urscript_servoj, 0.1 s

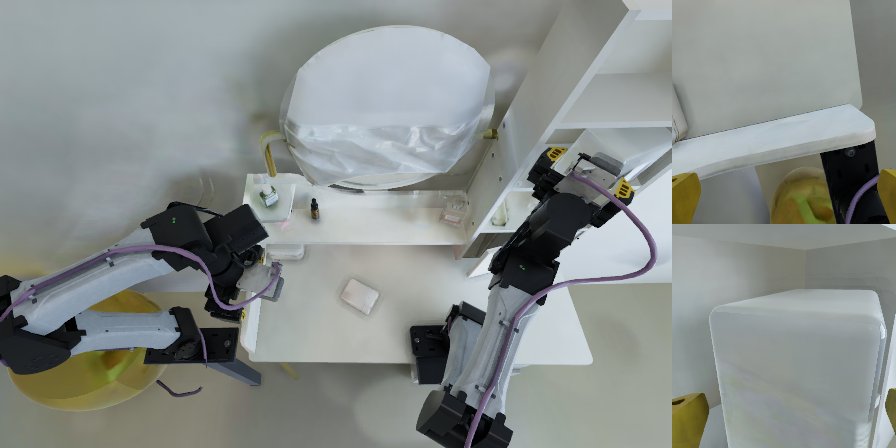R joints -31 33 39 2 14 -3, 210 -478 391, 71 -69 14, -70 -71 2, 93. L joints -60 64 64 -82 8 43, 72 142 190, -5 -19 -98, -97 23 0, 94. Camera -172 -37 878, 50 0 -87, -1 -100 -1
servoj([-0.5346, 0.5726, 0.6848, 0.0344, 0.2402, -0.0594]) # right
rq_move(3) # right
servoj([-1.0427, 1.1142, 1.1193, -1.4343, 0.1387, 0.7458]) # left
rq_move(2) # left

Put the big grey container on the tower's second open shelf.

servoj([-0.7274, 0.5197, 0.6868, -0.0339, -0.1473, 0.0182]) # right
rq_move(0) # right
rq_move(0) # left
